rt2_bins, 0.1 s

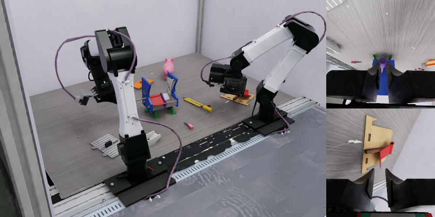R 166 -326 60, 53 -54 -66, 37 -55 75, 24. L 331 181 87, -4 -21 -98, 99 -15 -1, 14. Camera -726 720 745, 71 -50 -50, -58 -82 0

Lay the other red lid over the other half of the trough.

0 132 128 126 129 128 131 189 128 128 128 128 128 128 255
